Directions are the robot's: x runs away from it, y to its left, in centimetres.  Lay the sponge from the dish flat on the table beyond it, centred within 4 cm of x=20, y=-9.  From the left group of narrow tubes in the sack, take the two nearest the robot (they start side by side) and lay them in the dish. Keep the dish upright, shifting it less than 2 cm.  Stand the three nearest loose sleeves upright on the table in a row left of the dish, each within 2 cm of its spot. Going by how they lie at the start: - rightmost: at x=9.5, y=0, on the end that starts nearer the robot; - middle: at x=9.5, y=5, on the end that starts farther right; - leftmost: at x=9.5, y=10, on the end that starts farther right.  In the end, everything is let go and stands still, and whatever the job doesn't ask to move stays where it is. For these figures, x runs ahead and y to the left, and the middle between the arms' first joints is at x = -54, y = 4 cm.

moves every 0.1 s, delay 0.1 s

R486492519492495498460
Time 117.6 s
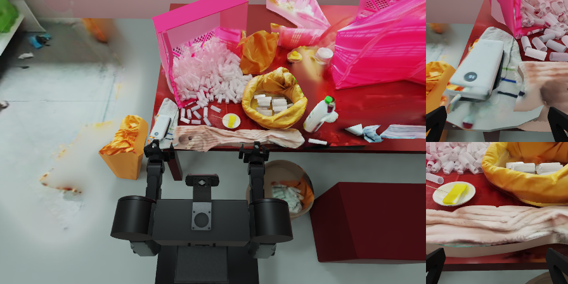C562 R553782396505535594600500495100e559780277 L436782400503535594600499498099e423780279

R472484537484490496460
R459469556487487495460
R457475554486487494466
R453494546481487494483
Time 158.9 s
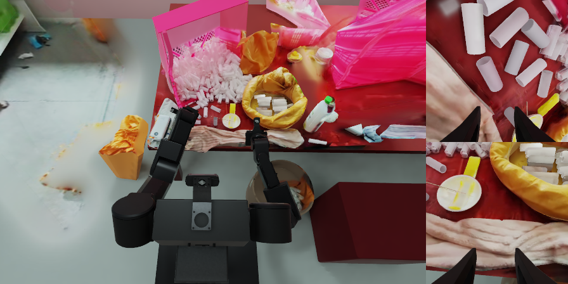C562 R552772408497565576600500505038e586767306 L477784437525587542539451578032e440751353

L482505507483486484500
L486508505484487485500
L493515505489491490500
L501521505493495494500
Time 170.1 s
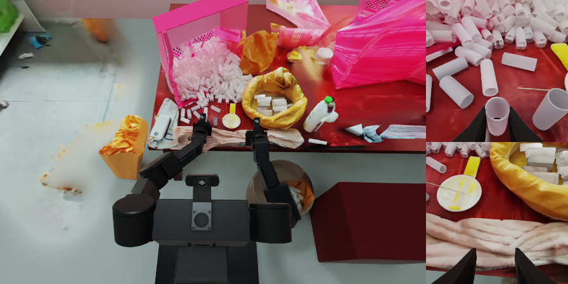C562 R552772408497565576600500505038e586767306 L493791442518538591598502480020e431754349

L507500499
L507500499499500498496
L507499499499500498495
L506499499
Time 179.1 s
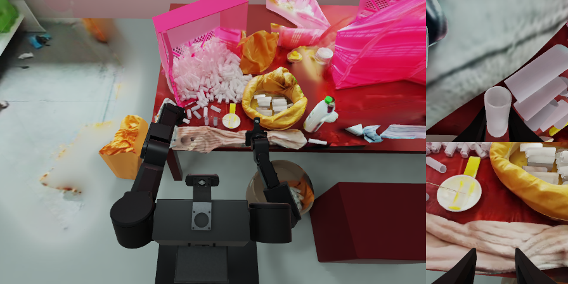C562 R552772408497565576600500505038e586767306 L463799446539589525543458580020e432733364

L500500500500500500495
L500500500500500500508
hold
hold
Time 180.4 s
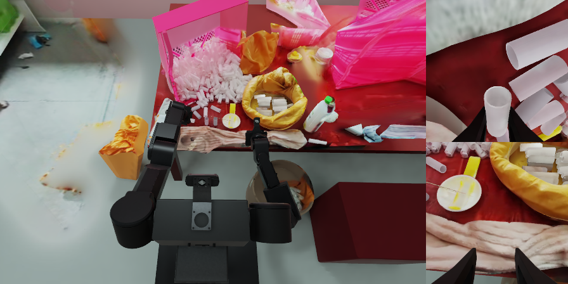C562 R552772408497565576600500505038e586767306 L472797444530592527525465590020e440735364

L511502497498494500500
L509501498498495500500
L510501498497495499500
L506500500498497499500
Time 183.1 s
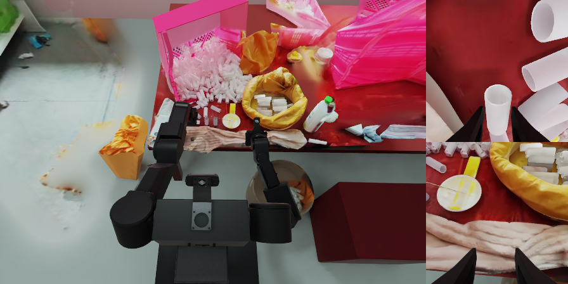C562 R552772408497565576600500505038e586767306 L479799442528593525513470595028e446734364

L485501501501502494500
L478502502501501495500
L480505500
L486506498501501498500
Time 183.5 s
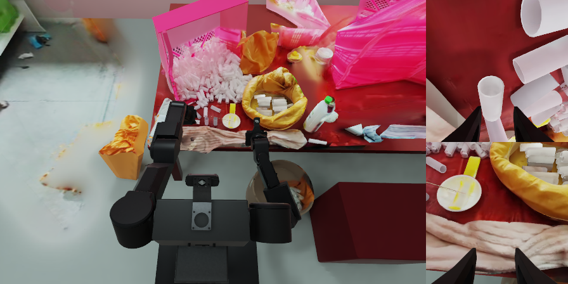C562 R552772408497565576600500505038e586767306 L478796444539588525512468594031e443734364

L490506497501502495500
L483509498500501497500
L483510498499500501496
L490511495
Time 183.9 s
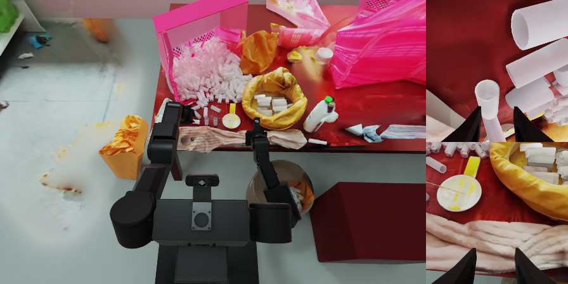C562 R552772408497565576600500505038e586767306 L475796444546585526512465593030e440735364

L496509495498500501495
L497508496
L496508495
L496508495
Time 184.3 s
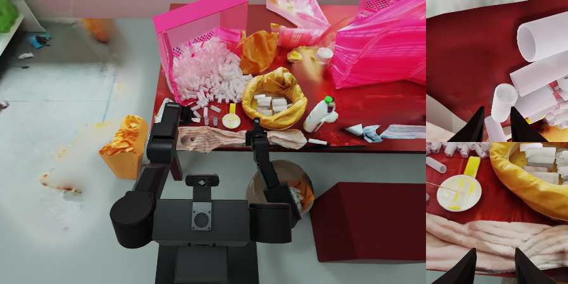C562 R552772408497565576600500505038e586767306 L475796444546585526512465593025e439734364

L496508495
L496508495
L496508496
L496506496499500502495
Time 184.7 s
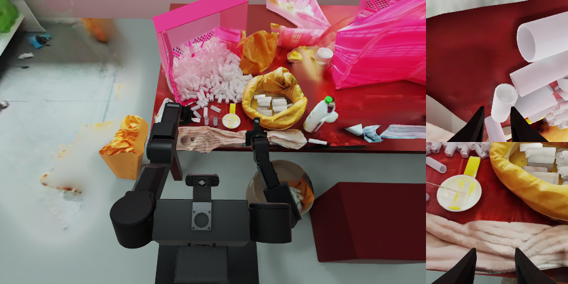C562 R552772408497565576600500505038e586767306 L475797444546585526512465593025e439734364

L496505497499500501495
L497504498500500501495
L497505497499500501495
L497505498500500501495
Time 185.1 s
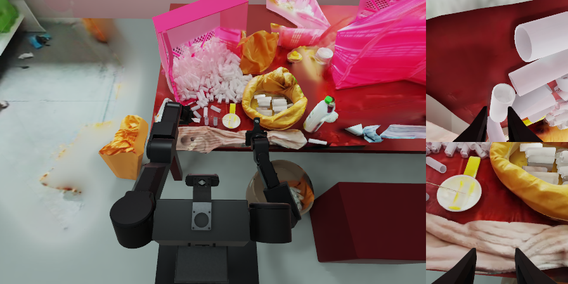C562 R552772408497565576600500505038e586767306 L475796444546585526512465593018e439734365

L498505497499500500495
L498505497499500500495
L498505497499500501495
L498505496499500500495
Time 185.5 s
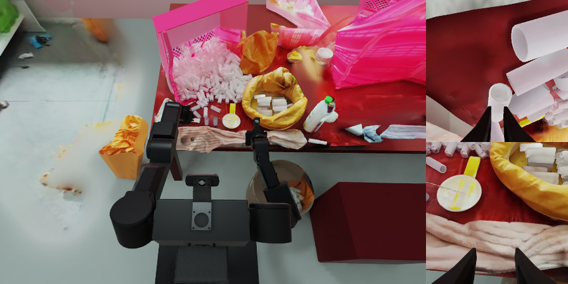C562 R552772408497565576600500505038e586767306 L475796445546585526512464593010e439734365

L499506496499500500495
L499506496499500501495
L499507496
L500507495
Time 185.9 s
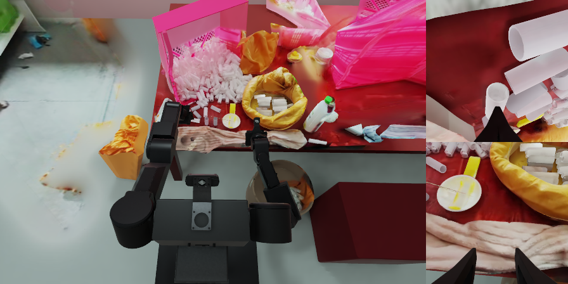C562 R552772408497565576600500505038e586767306 L475796445546585527512464593000e439734364

L500507495
L500507496
L500506496499500500507
L500506496
L500506496
L500506496
L500507496
L500506496
L500506496
L500506496
L500506496
L500506496
L500506496
L500506496
L500506496
L500505497
L501505497
L501505497
L500505496
L500505497
L501505497
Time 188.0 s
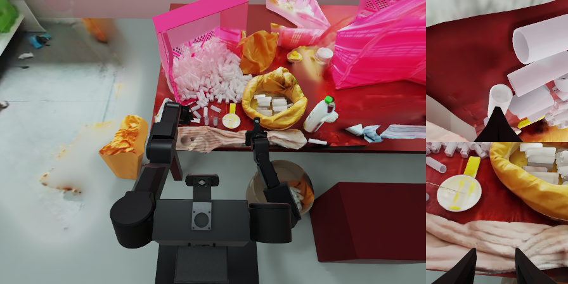C562 R552772408497565576600500505038e586767306 L474796445546585526512465593000e439734364

L501505497
L501505497
L501505497
L501505497
L500499497500501501490
L500493497
L498487502507504503531
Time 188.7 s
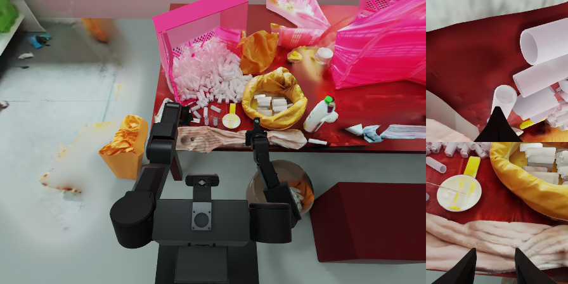C562 R552772408497565576600500505038e586767306 L473800440544587522513470594000e438737363

L498473513515508504531
L500470518514506503523
L502476515508502501505
L505479513505500499500
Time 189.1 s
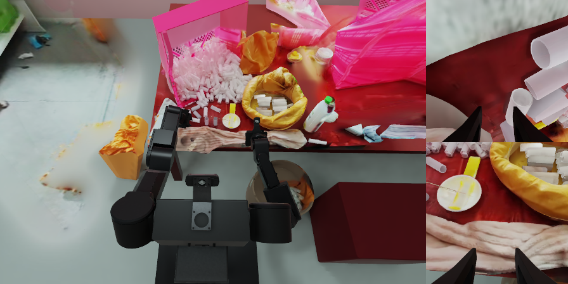C562 R552772408497565576600500505038e586767306 L472798441542587527520462590030e437742359

L505480513505500499500
L506479513505501499500
L506479512505501499500
L505485509504501499500
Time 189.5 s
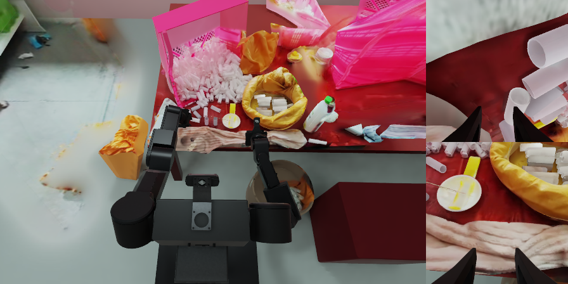C562 R552772408497565576600500505038e586767306 L472797441542587528520461590030e437742359

L504488508503500499500
L502492505
L502494504
L501497502
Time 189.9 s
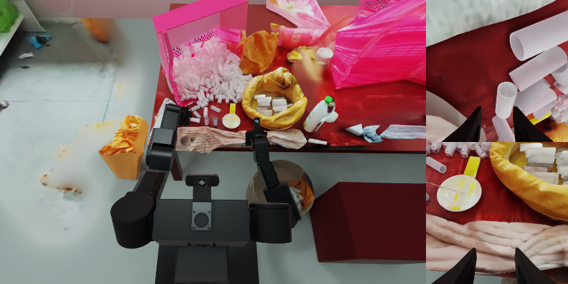C562 R552772408497565576600500505038e586767306 L472794443542586529520459589030e437741360

hold
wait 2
L503502504502502501500
L505504507503503502500
L506505504
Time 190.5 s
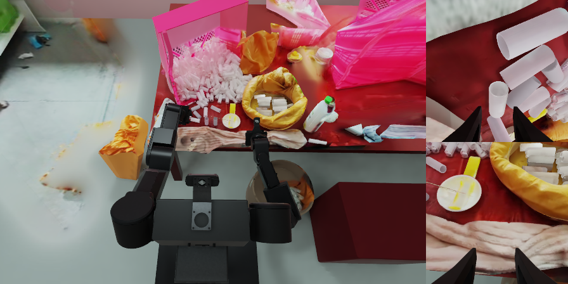C562 R552772408497565576600500505038e586767306 L472793446542584534522455586030e437741360

L507511498498501501500
L509514496
L507514496498501500500
L507513496
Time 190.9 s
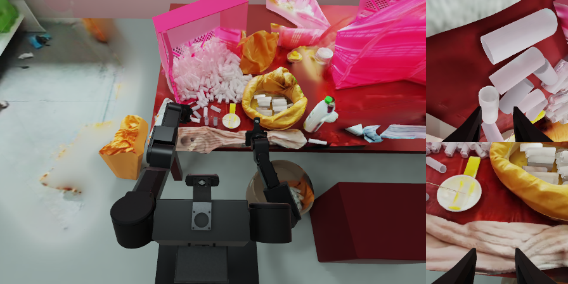C562 R552772408497565576600500505038e586767306 L473795447541585534523454586030e438738362

L506511497
L507511496
L507509495
L506507495
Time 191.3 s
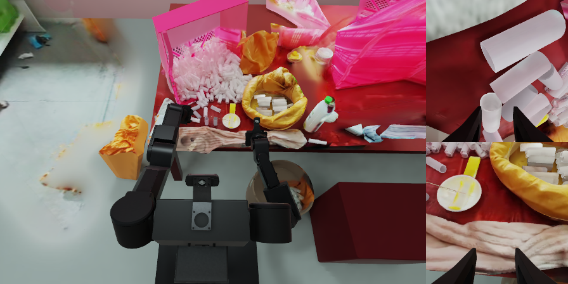C562 R552772408497565576600500505038e586767306 L473796448540585534524454586030e439737363

L505505495
L505505496
L505504497
L505504496
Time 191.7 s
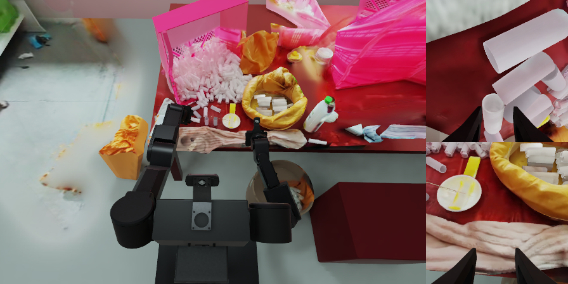C562 R552772408497565576600500505038e586767306 L473797448540585534524455586030e439737363

L504503497
L503502498
L501502498
hold
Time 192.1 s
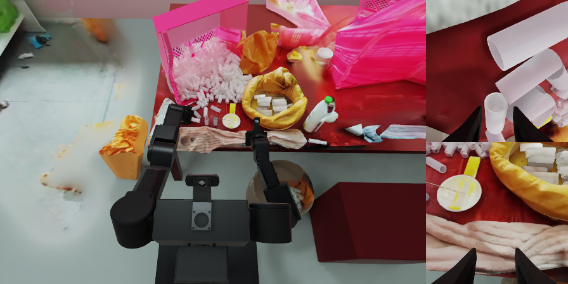C562 R552772408497565576600500505038e586767306 L474798447541585533524456586030e439737363

hold
L502503499500500500496
L503505499
L502505499
L501504498
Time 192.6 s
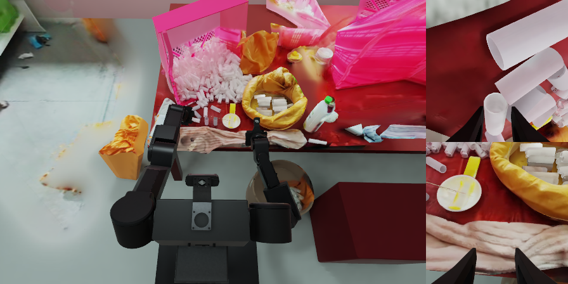C562 R552772408497565576600500505038e586767306 L475799447541585533524455586026e440737363

hold
hold
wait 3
L499500501500500500495
L499500501500500500495
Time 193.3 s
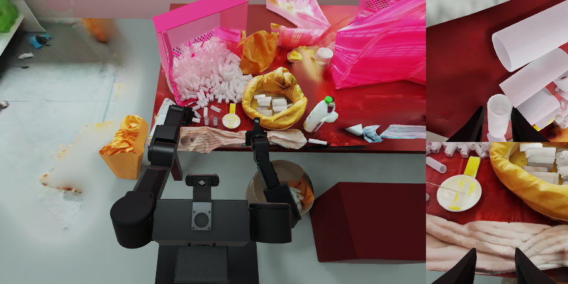C562 R552772408497565576600500505038e586767306 L475799447541585532524456586024e440737363

L499500500500500500495
L500499500500500500495
L500499501500500500495
L499500500500500500495
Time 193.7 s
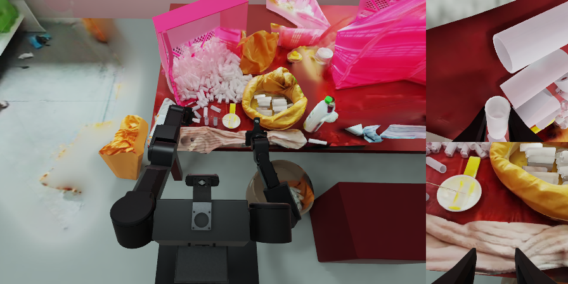C562 R552772408497565576600500505038e586767306 L475799447541586532524456587020e440736363

L500499500500500500508
L500499501
hold
hold
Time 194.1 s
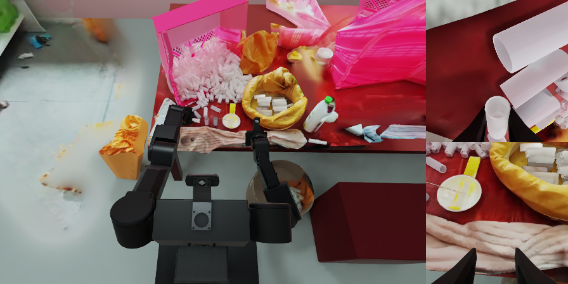C562 R552772408497565576600500505038e586767306 L475799447541586532524456587020e440737363

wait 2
L502489501502501502500
L504480501503502503500
L507474504509505507500
L507482498510508510500
L508491493513511513500
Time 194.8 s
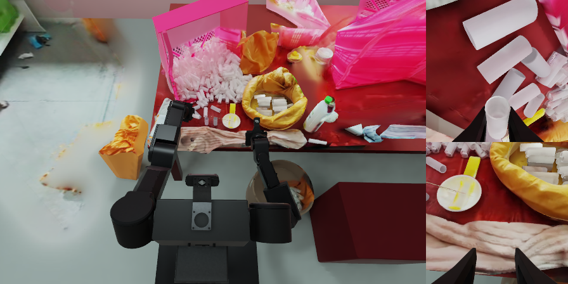C562 R552772408497565576600500505038e586767306 L476790448536586537531452582020e440740361

L504494493517512517500
L502493492518513519500
L501493491518513519500
L496492493519513519500
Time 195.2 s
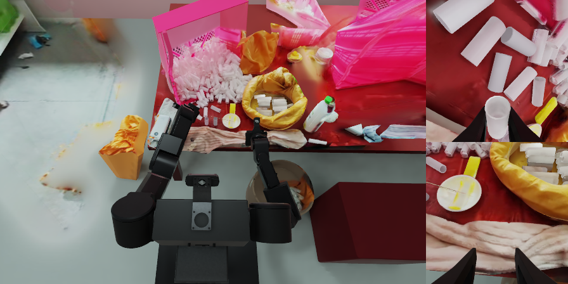C562 R552772408497565576600500505038e586767306 L480786445524582551556445562020e439748355

L494494492519513520500
L497496490518513520500
L499496489517513520500
L500496489517513520500
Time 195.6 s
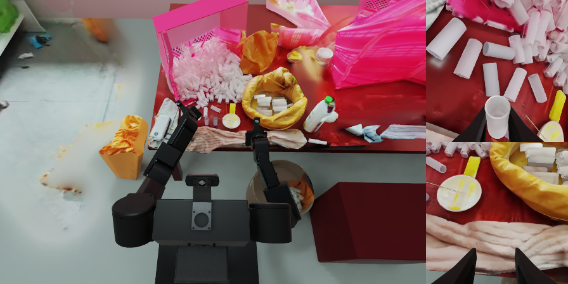C562 R552772408497565576600500505038e586767306 L478782444513570570579450536020e432753350

L500497489517514520500
L501502489516514519500
L501505490516513520500
L503509491516513520500
